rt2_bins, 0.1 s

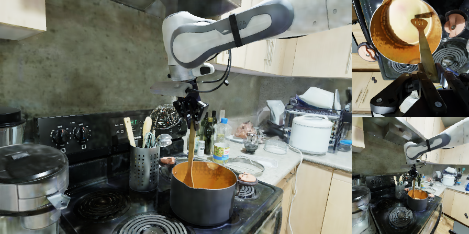R 592 -68 292, -3 -33 -94, 100 -8 -1, 25. Camera 204 517 440, 61 -77 -17, -77 -63 6

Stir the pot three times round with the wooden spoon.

0 113 129 128 128 128 128 255
